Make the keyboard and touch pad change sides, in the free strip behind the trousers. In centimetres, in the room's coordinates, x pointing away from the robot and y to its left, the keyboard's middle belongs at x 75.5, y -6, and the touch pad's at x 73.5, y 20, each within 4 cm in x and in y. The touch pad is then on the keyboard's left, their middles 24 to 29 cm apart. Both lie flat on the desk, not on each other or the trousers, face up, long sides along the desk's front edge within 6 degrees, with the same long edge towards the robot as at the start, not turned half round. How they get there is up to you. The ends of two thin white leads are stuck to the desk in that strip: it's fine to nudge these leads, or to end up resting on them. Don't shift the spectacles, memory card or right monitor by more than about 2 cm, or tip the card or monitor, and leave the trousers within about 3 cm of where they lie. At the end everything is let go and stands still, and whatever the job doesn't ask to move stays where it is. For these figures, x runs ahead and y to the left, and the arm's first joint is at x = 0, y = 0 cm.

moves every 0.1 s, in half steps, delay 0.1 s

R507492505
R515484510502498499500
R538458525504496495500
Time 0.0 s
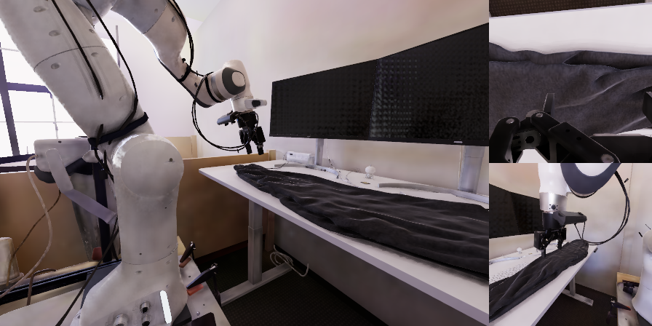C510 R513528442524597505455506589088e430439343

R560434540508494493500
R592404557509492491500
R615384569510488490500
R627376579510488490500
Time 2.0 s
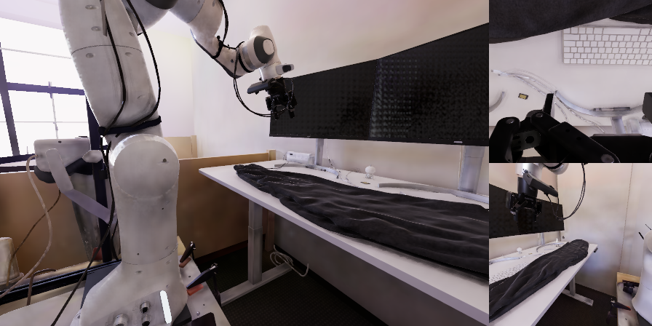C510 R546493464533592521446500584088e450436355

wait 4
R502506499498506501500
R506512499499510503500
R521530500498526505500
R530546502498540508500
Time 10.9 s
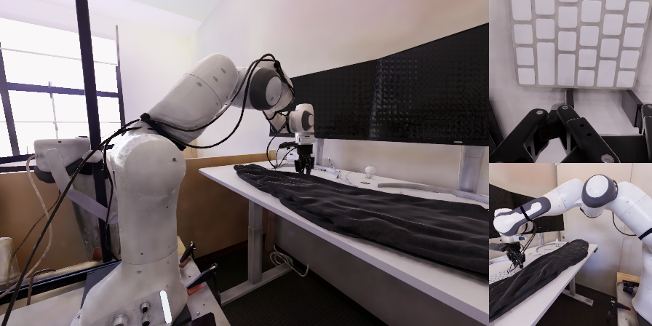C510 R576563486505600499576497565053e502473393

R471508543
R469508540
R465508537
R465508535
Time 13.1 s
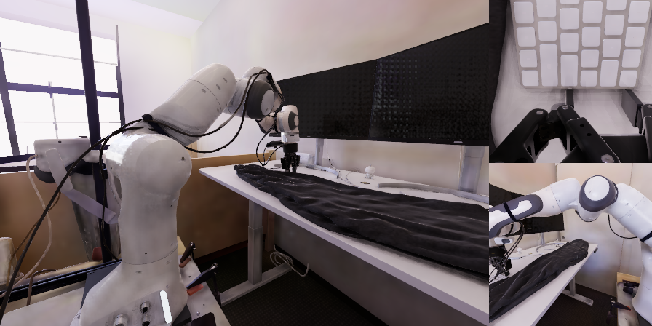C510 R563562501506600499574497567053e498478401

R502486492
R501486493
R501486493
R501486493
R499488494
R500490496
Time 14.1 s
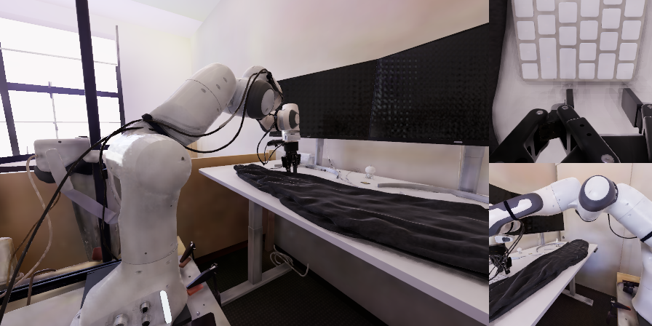C510 R564560501506600498574497567053e498478401

R496502497
R495502498
R495502498
R496502497
R497502499
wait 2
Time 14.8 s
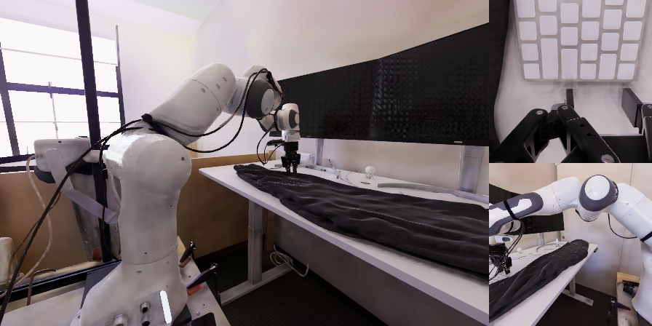C510 R563560501505600498574497567053e498477401

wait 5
R500490500
R500480500
R506450494500498500500
R511426487499496498500
R538414457496486497500
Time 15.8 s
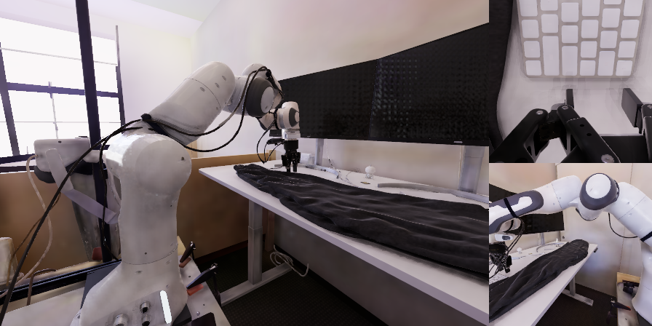C510 R564557500506600498574497567053e497476400

R563412432493478495500
R589436404492470493507
R603462387488466491507
R609486377487462489508
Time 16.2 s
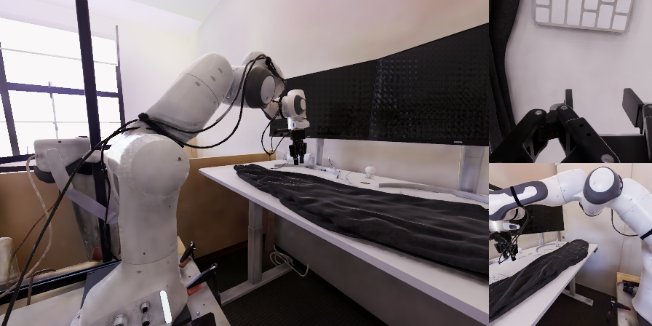C510 R573544491508600498566497575057e498471395

R608498373485460485500
R609498377489458483506
R608496380489458481500
R608492380491458480507
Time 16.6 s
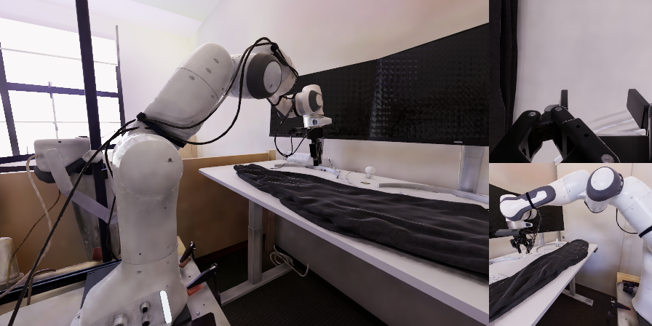C510 R589543471512599494550499586065e501466386

R609490379491458480500
R609490377491458480506
R610490376491458480500
R611490378493458479505
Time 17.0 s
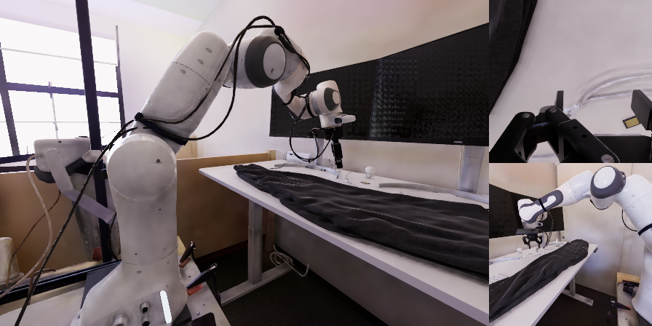C510 R605542453520598495532498595072e503462377

R612490380492458477500
R612490380494458476506
R611490382495456478500
R611490382495456478506
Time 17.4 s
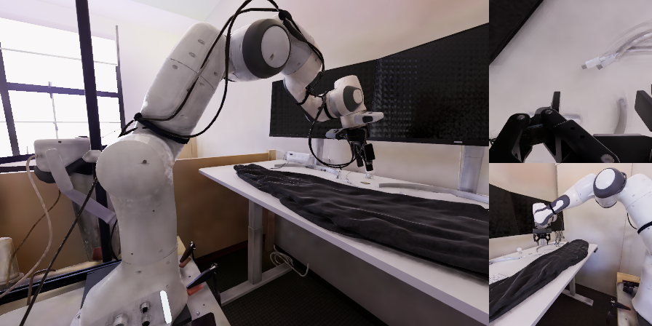C510 R622541434529596499512498599078e504460369

R612490384496458480500
R609490391498458480505
R609492400501458481500
R602496419502462483505
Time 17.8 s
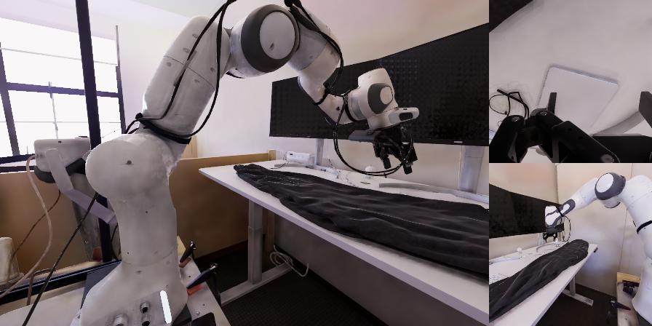C510 R637539413537593503492500600084e507460360

R594502435503468485500
R577504462503476489500
R565502485504480491500
R550500505505488493500
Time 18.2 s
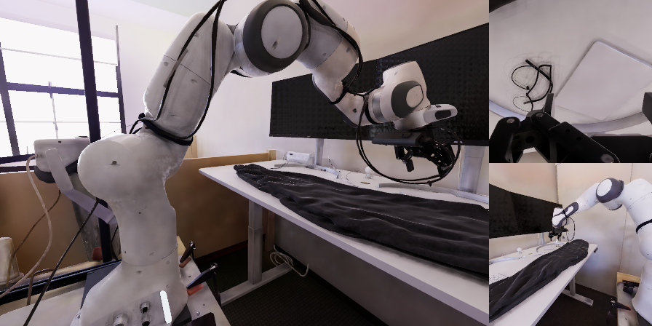C510 R647539400541591508478501597088e510461354

R540498515506492494500
R533498519504494495500
R530500518504496495500
R531500515504498495500
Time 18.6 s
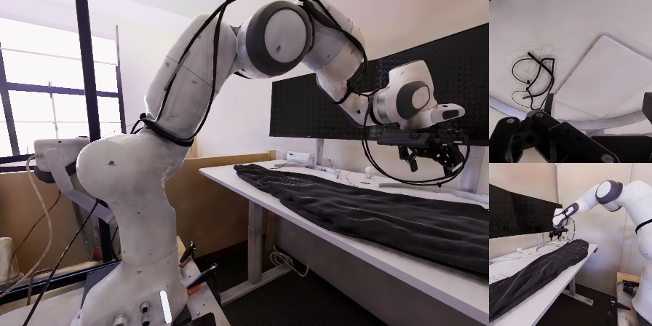C510 R649539399542590510474501597088e511463353

R530502513504498495500
R528502510
R522500506
R515496503
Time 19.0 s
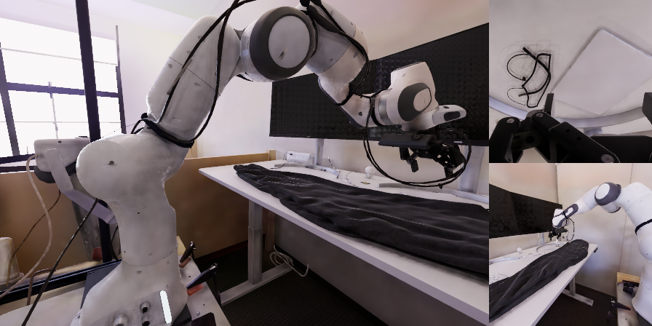C510 R651540401542590512473500596088e513464353

R508494502
R501492502
R496496500
R495498498
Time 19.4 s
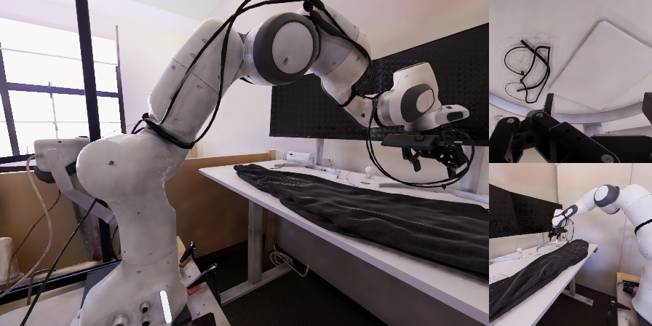C510 R653539401544589513473499596088e514466353

R495500498
R494500497
R494500497
R494500497
R494500497
R494500497
R494500497
R494500497
R494500497
R494500497
R496498497
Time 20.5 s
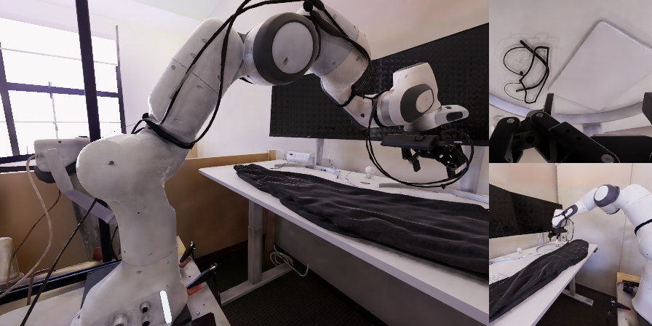C510 R653539401543589513473499596088e514466353

R496498497
R498498496
hold
hold
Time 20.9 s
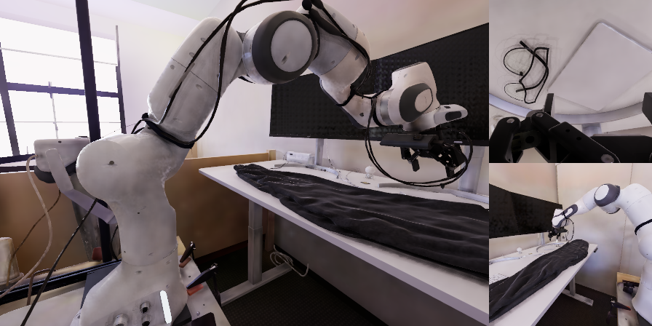C510 R652539401543589513473499596088e514465353

R503502496
hold
hold
hold
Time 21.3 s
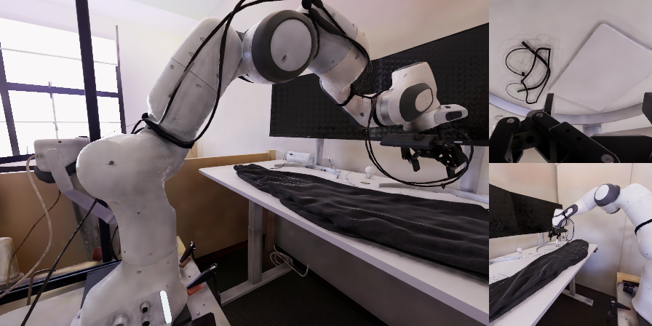C510 R652539401543589512473500596088e514465353

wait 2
R509500500499500498495
R515500499499500494495
R538500495497502486482
R560502493496502480486
